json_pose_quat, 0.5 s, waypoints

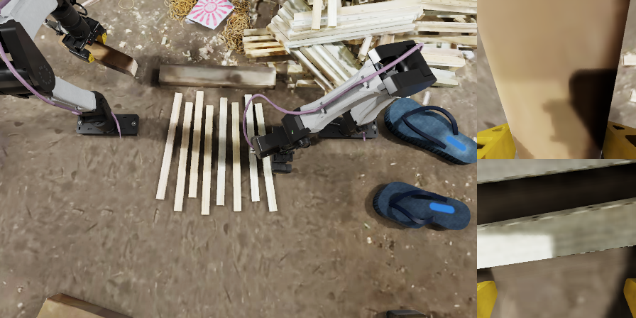R -88 -168 13, 0 4 -100, 100 -2 -1, 94. L 219 425 114, 4 1 -100, 91 -42 3, 57. Camera -307 -29 873, 22 -1 -97, 1 -100 1
{"right": {"position": [-0.088, -0.168, 0.013], "rotation": [0.016, -0.714, -0.700, -0.012], "gripper": 0.094}, "left": {"position": [0.219, 0.425, 0.114], "rotation": [0.006, 0.843, 0.538, 0.018], "gripper": 0.057}}

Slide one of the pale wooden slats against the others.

{"left": {"position": [0.181, 0.290, 0.110], "rotation": [-0.004, 0.940, 0.341, 0.010], "gripper": 0.017}}
